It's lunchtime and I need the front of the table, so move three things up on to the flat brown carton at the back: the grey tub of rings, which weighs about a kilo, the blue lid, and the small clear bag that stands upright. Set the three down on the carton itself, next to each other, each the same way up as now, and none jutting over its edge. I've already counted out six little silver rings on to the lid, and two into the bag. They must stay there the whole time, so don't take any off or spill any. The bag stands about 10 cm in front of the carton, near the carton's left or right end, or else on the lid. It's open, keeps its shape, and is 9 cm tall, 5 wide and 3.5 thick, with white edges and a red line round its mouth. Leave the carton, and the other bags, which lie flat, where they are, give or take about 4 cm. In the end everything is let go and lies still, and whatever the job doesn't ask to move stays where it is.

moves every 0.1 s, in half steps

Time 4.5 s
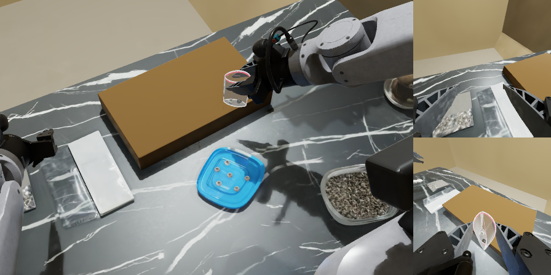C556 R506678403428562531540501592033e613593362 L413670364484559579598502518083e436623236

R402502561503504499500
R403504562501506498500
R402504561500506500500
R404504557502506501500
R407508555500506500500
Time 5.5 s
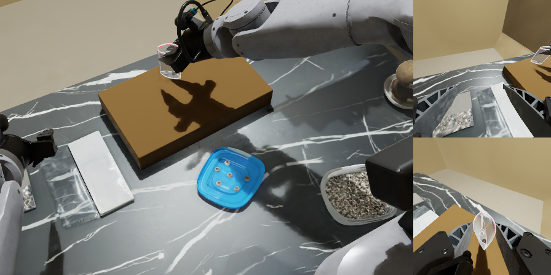C556 R473684426431562537548501588033e575605366 L413670364484559579598502518083e436623236

R496520498
R498510499
R498504499
hold
hold
hold
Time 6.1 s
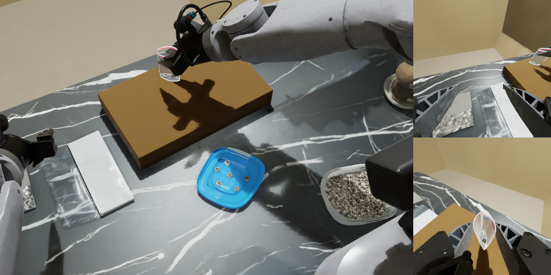C556 R472685426431562537548501588033e573606366 L413670364484559579598502518083e436623236

R500502500500502500534
R500502500500502500534
R499500497500500500522
hold
hold
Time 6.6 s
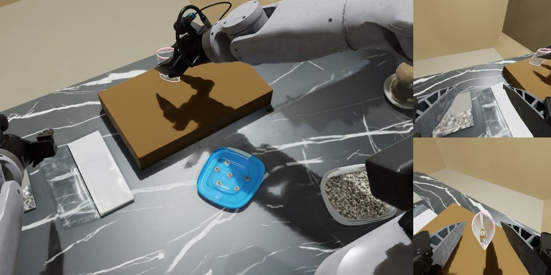C556 R472686426431562537548501588065e574606366 L413670364484559579598502518083e436623236

hold
hold
R513480493 L522504498497504501460
R525462486 L543508496493508501460
R558440477500502500500 L577518491487516502460
R585430464497504501500 L599522489485520503474
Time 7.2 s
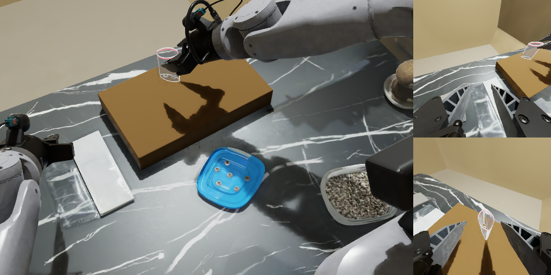C556 R479678421431562537549501587065e585600367 L424672363489564576599504511032e436624237

R610456455493510501461 L615524489485524503487
R625486449490516502461 L623524491483526502500
R629510442487518500475 L627526491483526502500
R629512442486518501494 L626522493485526503500
R629512442487518502500 L627522491483526502500
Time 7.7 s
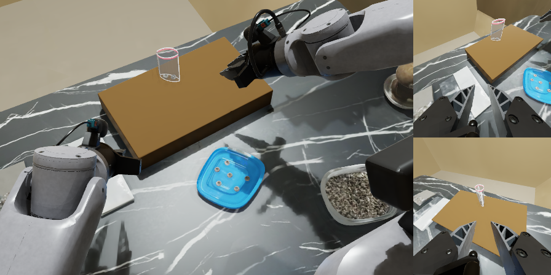C556 R509676406436565540559509580027e615594361 L454680359503576565599507488024e437628241

R630514443487518500500 L627520491483526502500e501512546
R629516442486520501500 L628520494484526500500e500510555
R626514443487520502500 L625522492483526502500
R627516441486520501500 L627520491485526503500
R629514442486520501500 L632520491485528503500
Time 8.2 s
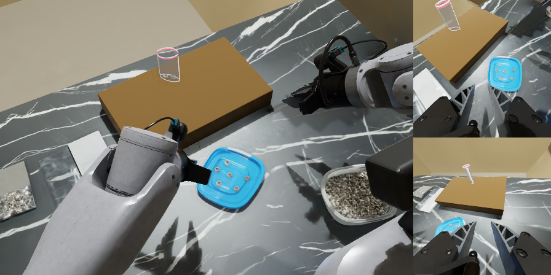C556 R537679392441569542570517570027e639595344 L483686356513585552595505468024e438631254

R629514442487520502500 L625520492484528505500
R629514442487522502500 L622520493484528505500
R630516440486522501500 L614534495485526503500
R630518440486522501500 L610546498485524503500
R616516449488520501500 L580560502489516503500e538500577
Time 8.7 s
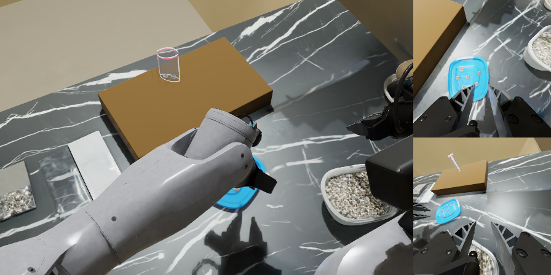C556 R570683375447573542579525555027e657599305 L515696354521592533584500446024e444628280

R602514453489518499500 L555566507495510502500
R575510465491514500500 L522556505
R553508476494510499500 L513540505e510488528
R527506487 L505520503e502482522
R512504495 L497504501
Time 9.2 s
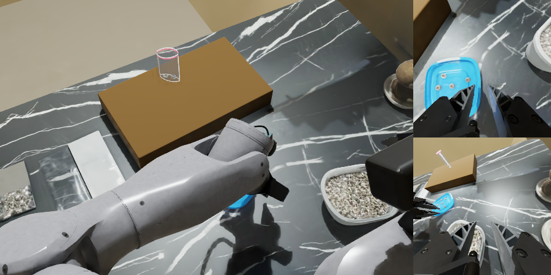C556 R584684369450576543583528547027e657595289 L521706355521593531582500443024e448627288

R503502499
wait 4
L497506501500502500500
L496512500500506500500
L493512501e497470519
L494512503e497466523
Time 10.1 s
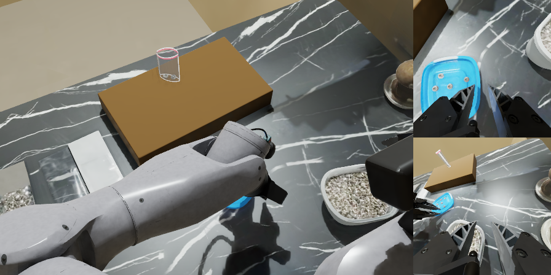C556 R584685369451576543584528547027e657595289 L520708355523593530581499442024e447624290

L493510505501504503500
L497512501
L499512502
L500512500e505484516
L501514498e504480518
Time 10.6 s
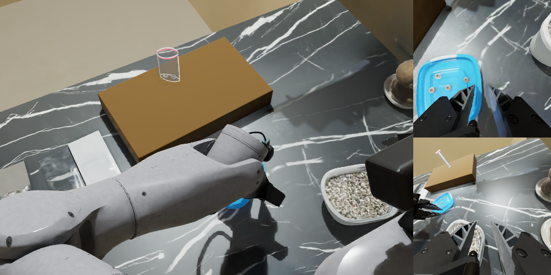C556 R584685369451576543584528547027e657595289 L520710355523593530580499441024e448621292

L497512501
L498512499
L500500500
L500500500500500500500
hold
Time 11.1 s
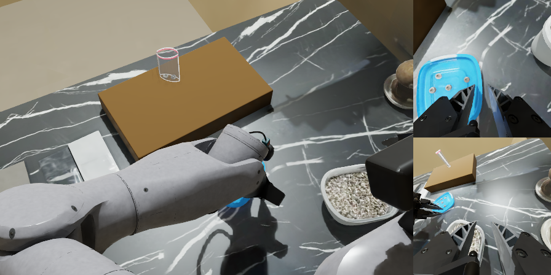C556 R584685369451576543584528547027e657595289 L520711356523592531580500440024e448620294

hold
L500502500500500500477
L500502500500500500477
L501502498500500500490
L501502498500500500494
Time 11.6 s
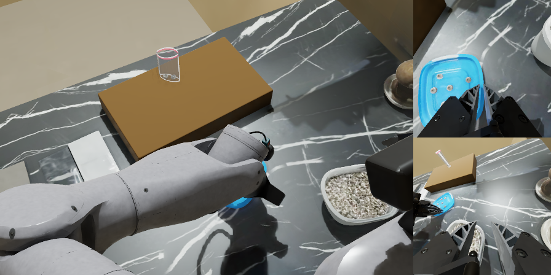C556 R584685369451576543584528547027e657595289 L520711356523592531580500440007e448620294

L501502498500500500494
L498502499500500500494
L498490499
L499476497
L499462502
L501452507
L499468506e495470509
